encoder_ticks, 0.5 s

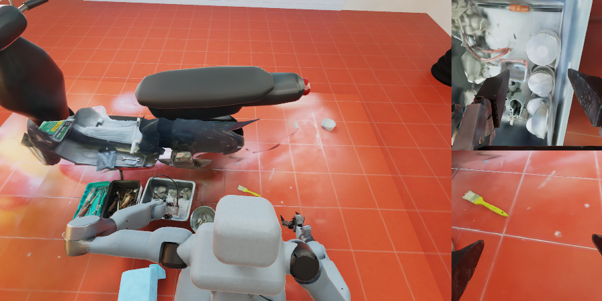R joints -120 49 42 113 33 -2 -8, 303 -334 233, 78 22 -58, 27 -96 0, 101. L joints 51 1 34 -115 -2 24 23, 269 408 193, 24 -1 -97, -97 -1 -24, 56. Camera -81 41 1512, 54 4 -84, 7 -100 1
684,2610,2531,3336,2418,2020,1963,101,2632,2061,2429,745,2026,2319,2307,56

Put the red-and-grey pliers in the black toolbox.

684,2610,2531,3336,2418,2020,1963,101,2585,1939,2414,723,2209,2368,2487,70
